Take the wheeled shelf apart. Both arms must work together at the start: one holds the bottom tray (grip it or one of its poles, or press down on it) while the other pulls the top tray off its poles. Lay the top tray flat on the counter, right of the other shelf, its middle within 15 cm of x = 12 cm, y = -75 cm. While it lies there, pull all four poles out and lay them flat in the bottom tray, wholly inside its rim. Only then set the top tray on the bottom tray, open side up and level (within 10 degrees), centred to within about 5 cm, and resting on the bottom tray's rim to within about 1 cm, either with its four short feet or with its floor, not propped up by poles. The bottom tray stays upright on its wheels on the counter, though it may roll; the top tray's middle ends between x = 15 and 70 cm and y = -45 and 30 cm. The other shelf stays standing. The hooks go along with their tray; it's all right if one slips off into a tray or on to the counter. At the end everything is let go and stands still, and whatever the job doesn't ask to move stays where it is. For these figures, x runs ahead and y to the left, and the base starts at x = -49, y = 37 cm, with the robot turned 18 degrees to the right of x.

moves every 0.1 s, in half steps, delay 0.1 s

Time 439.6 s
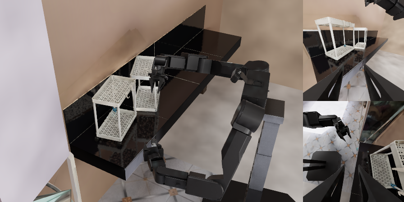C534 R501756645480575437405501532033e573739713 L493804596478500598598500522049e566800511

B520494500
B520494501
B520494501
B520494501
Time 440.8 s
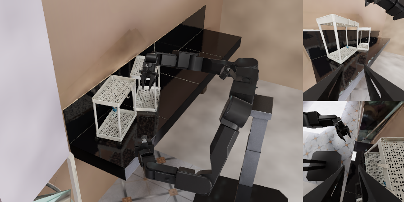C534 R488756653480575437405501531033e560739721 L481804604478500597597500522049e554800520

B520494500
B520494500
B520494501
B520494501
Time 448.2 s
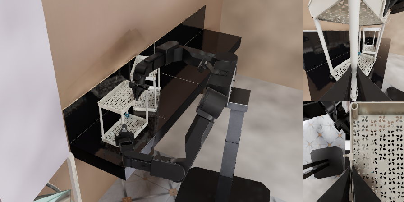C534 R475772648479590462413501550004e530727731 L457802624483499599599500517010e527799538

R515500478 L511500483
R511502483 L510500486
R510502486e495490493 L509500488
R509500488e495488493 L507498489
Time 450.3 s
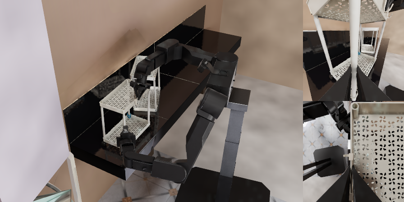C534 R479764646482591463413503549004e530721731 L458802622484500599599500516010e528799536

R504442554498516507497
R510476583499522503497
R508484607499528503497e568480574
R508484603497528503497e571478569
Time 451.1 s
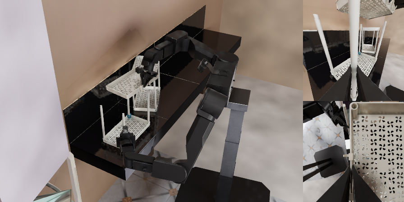C534 R486759665474591467423501563004e545715745 L458802621483500599599500517010e528799536

R513488599499528503497
R515488597499526504497
R515486598499526504497
R516486600501528504497e580488542
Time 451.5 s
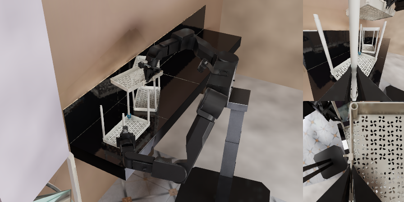C534 R490759679470591470431502572004e556715753 L458802621483500599599500517010e528799536

R515486598501528504497e581488537
R518486600501526504497
R518488600499526504497
R519488602499528504497
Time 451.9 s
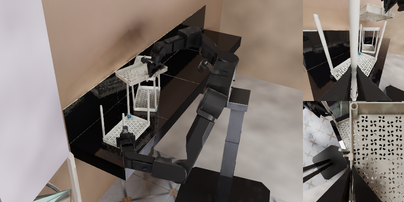C534 R495758693467591474441501580004e568715759 L458802621483500599599500517010e528799536

R518488600499528504497
R520488599499526503497
R520488599499528503497
R519488603501530504497
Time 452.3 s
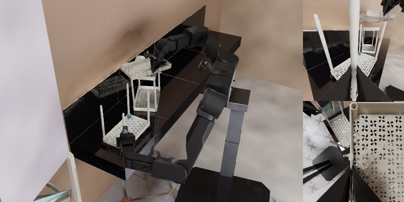C534 R499759706464591478451502587004e580716763 L458802621483500599599500517010e528799536

R520488605501528504497
R520488605501528504497
R519488610499532504497
R520486612499532504497
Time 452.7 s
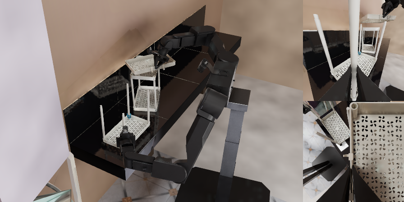C534 R505759720462591482462502592004e592717766 L458802621483500599599500517010e528799536

R519486614501532504497
R519486616502532506497
R521486614502532506497
R525488619499534504497
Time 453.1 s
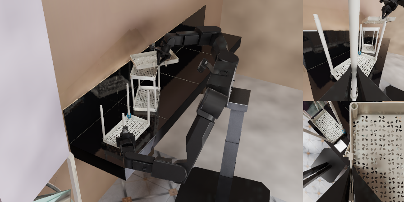C534 R508759732460591487471501596004e601717766 L458802621483500599599500517010e528799536

R526488616499534504497
R526488618501534504497
R528488617501532504497
R531488618499532504497
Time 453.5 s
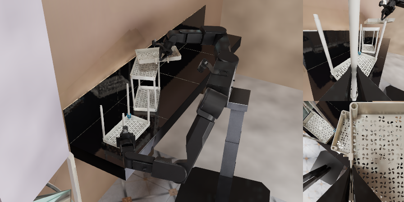C534 R512759746458591492484501599004e609718766 L458802621483500599599500517010e528799536

R533488620501534504497
R536488621501536502497
R536488616501534502497
R536488616501532504497
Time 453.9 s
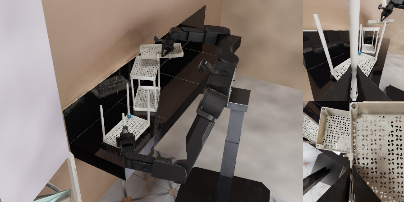C534 R516759761458591498498501600004e615719766 L458802621483500599599500517010e528799536

R542490619501534504497
R544490620499534504497
R543490618499534504497
R546490620501534502497
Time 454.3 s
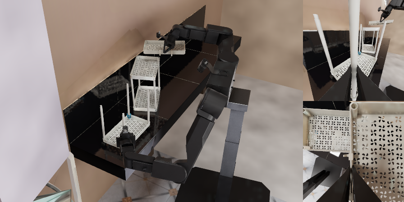C534 R520759776458591504510501599004e618719765 L458802621483500599599500517010e528799536

R547492617501534502497
R549490616501534504497
R554492617501534504497
R556492618501534502497
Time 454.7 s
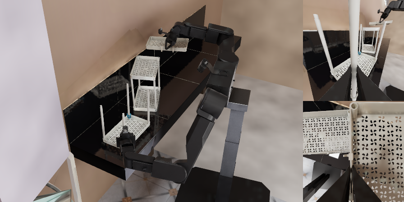C534 R523759788459591509521500598004e620719765 L458802621483500599599500517010e528799536

R556492618501534502497
R555496616499534503497
R556500612501534502497
R553518602501532502497
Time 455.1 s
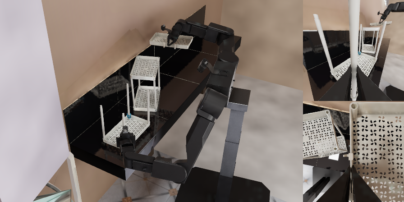C534 R529759805461591515536500593004e620720765 L458802621483500599599500517010e528799536

R549534593501528502497
R545558573500522500497
R542576559499518496497
R537580540498514494497
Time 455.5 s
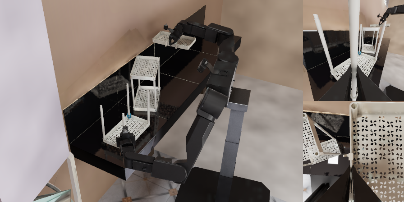C534 R532768815460590519543500590004e619720765 L458802621483500599599500517010e528799536

R533576533499514498497
R528576526499510498497
R530580525499510496497
R530578525499510496497
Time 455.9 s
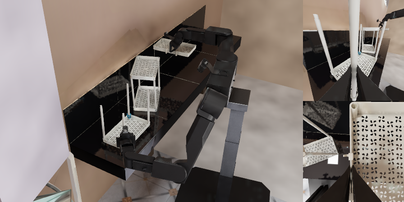C534 R533780816460590519545501589004e617722766 L458802621483500599599500517010e528799536

R528576526501510496497
R527574529501510497497
R527576529503510497497
R530576530502510495497
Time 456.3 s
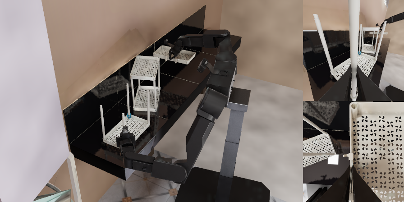C534 R532795815460589519545501589004e613724767 L458802621483500599599500517010e528799536

R531576527501508496497e484530503
R530574532503510497497e484534503
R529572534503510497497
R527566535505510496497
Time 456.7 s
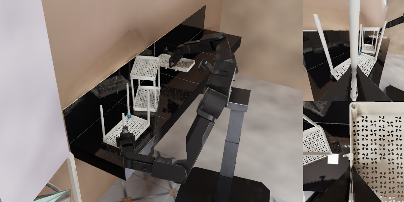C534 R533813814461590517544502590004e607731767 L458802621483500599599500517010e528799536

R527566539506510498497
R535574532502510495497
R539576537504510494497
R535566539507510495497
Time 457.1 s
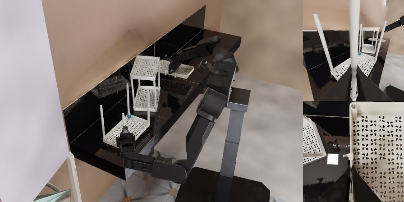C534 R532825814459590517544503590004e601736767 L458802621483500599599500517010e528799536

R533564539506510494497
R532554537505510496497
R534544541505510496497
R537520540507510495497
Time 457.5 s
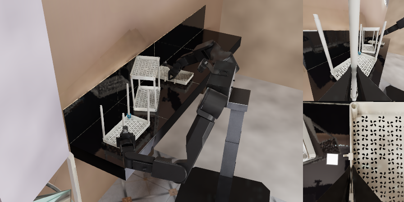C534 R531839814459590517544503590004e594743766 L458802621483500599599500517010e528799536

R538504542507510495496
R534502530505508496496
R535500532505508496497
R533500529504508494527
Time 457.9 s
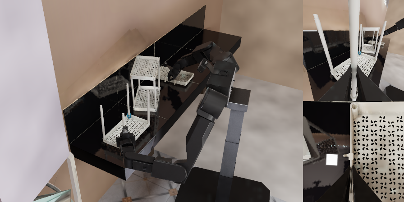C534 R532839815460590518545502589004e592745766 L458802621483500599599500517010e528799536

R533500529504508494527
R526498525504506499521
R518494521
R513496514
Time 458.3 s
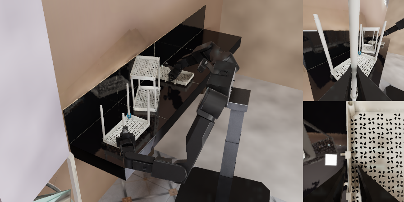C534 R534840817461590520547501588029e593745766 L458802621483500599599500517010e528799536

R510496509
R506496506
R506496504
R506496504
R505472502
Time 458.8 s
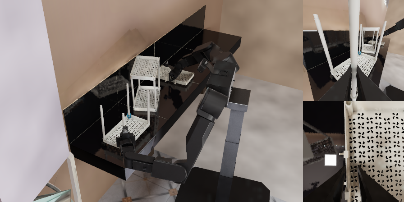C534 R535840818462590521548500588029e593745766 L458802621483500599599500517010e528799536

R500450500
R492418496
R475398494500496506500e555454506
R469430485500494506500e537474502
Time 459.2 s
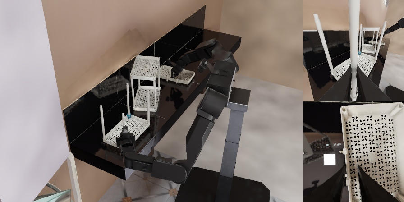C534 R539829821465591523550497587029e599740767 L458802621483500599599500517010e528799536

R471470483498494507500
R482504479498494501500
R483502483
R485504482
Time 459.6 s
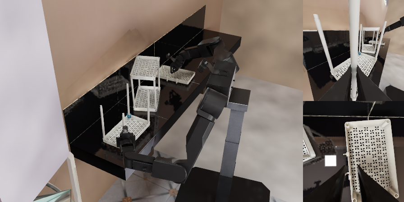C534 R538824821462590523550499586029e603737767 L458802621483500599599500517010e528799536

R485504480498494501500
R487502488
R491500493
R495498498
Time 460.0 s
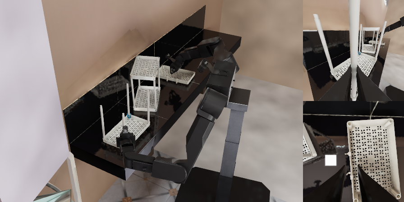C534 R537825820462590522549499587029e603737767 L458802621483500599599500517010e528799536

R497500497
hold
R497500497
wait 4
R512490475500494500471
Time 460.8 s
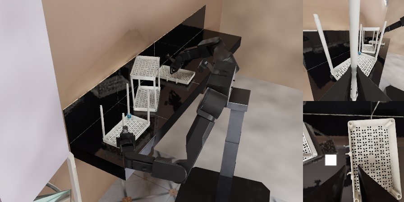C534 R537825819462590522549499587029e605736767 L458802621483500599599500517010e528799536

R523480450499488503471
R533472438497486503483
R546470450501490502500
R543474441501488502500
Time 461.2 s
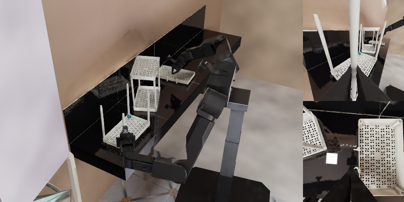C534 R539821810459589518542501591000e611733767 L458802621483500599599500517010e528799536

R538478432499486503500
R538480432498486501500
R540480433500488500500
R536478432501488502500
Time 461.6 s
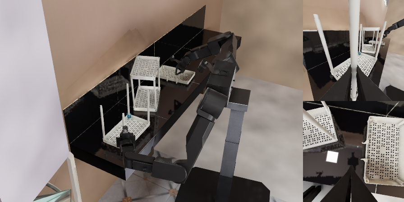C534 R544817798456588515534501594000e621727765 L458802621483500599599500517010e528799536

R532480427498488501500
R525484426498488501500
R519486426498488501500
R513488423498488501500
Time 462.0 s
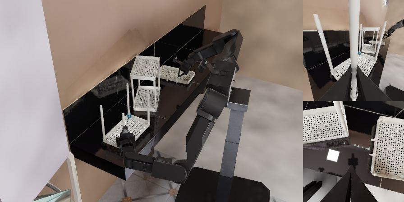C534 R547813785453587511525501597000e628722763 L458802621483500599599500517010e528799536

R510488425501490502500
R505490424498490501500
R503492423497490499500
R496492427500490500500
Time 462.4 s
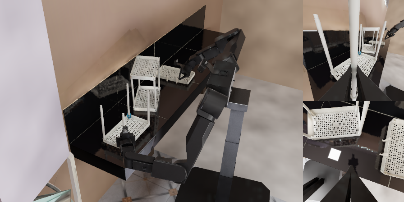C534 R546811769450586508518501598000e630720762 L458802621483500599599500517010e528799536

R491494425498490501500
R487498422498490501500
R482500419498490501500
R478502412496488501500
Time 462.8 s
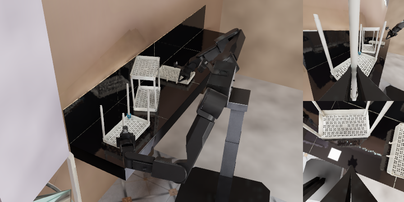C534 R544809758449586508514500599000e629721763 L458802621483500599599500517010e528799536

R475502409496486501500
R478502412496488499500
R478502414496488499500
R477500415496488501500
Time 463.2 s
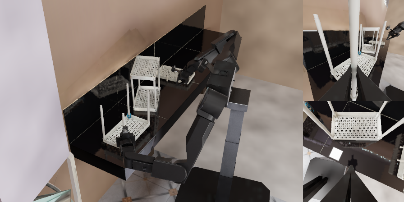C534 R539809745448585504509500600000e624725765 L458802621483500599599500517010e528799536

R479500416496488501500
R481502416496488501500
R480502414496488501500e456550507
R480502414496488499500e453558506
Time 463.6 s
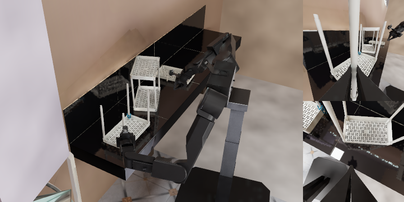C534 R535808730447585502502499600000e615732766 L458802621483500599599500517010e528799536

R478500414494488502500
R472492419497488503500
R473492423497490503500
R471494417497488503500
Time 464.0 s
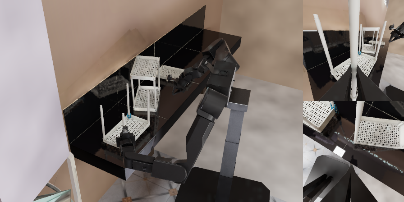C534 R531809716447585498496500600000e604742767 L458802621483500599599500517009e528799536

R473496418497488503500
R470494419497488503500
R471496423497490503500
R467494425498490505500e423554474
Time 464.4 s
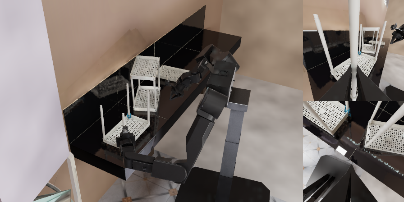C534 R526809703447584495491500600000e591751765 L458802621483500599599500517009e528799536

R471498423499488503500e423554468
R473504423496490501500
R474508424496490499500
R469510428500492500500
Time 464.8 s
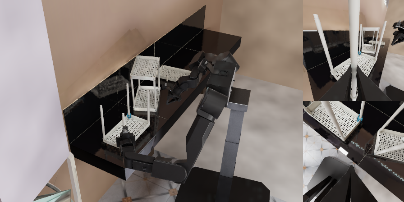C534 R521809689445583490484501599000e576760759 L458802621483500599599500517009e528799536

R462506433501494502500
R459508436501492502500
R459510442503494503500
R457512443503496503500e437528446
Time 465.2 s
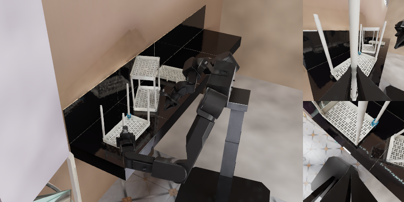C534 R516809675446583486478502597000e561767749 L458802621483500599599500517009e528799536

R457510439503494501500e442528444
R460512440502496499500
R459514442503496501500
R455516439503496501500
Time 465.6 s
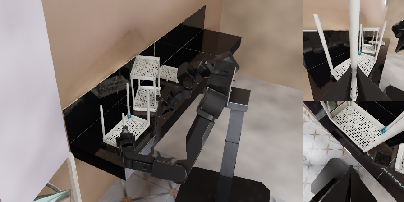C534 R510810662445582483473502596000e550771739 L458802621483500599599500517009e528799536

R451514445503498503500
R441514453503498503500
R437516459
R427520473
